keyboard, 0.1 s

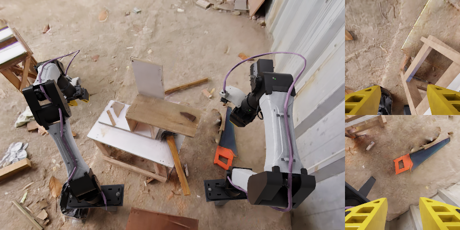R 235 622 386, -9 97 23, 62 -13 77, 35. L -450 827 593, 19 98 4, 96 -19 19, 51. Camera 1132, 0 85 53, 100 0 0

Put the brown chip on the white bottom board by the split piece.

R> x1 L> a17 f21 i1 q4 j1 z5
